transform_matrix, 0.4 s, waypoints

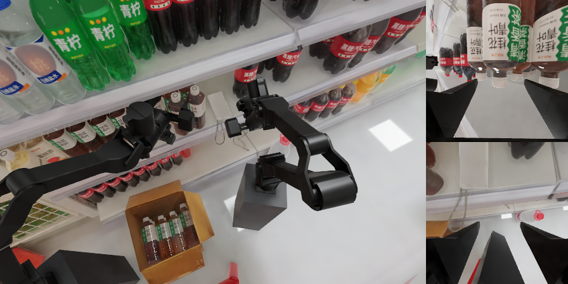R 210 -391 431, 41 -6 -91, -14 -99 0, 74. L 312 -164 588, 72 -66 -19, 68 73 3, 86. Camera -142 -92 1083, 46 -21 -86, -42 -91 -1
right matrix: 0.901 -0.137 0.413 0.210 -0.125 -0.991 -0.056 -0.391 0.416 -0.001 -0.909 0.431; gripper: 0.074
left matrix: -0.122 0.678 0.724 0.312 0.149 0.734 -0.662 -0.164 -0.981 0.027 -0.191 0.588; gripper: 0.086

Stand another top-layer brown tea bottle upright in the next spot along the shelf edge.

right matrix: 0.901 -0.137 0.412 0.210 -0.125 -0.991 -0.057 -0.392 0.416 0.000 -0.909 0.431
left matrix: -0.081 0.724 0.685 0.262 0.115 0.689 -0.715 -0.119 -0.990 0.021 -0.139 0.599
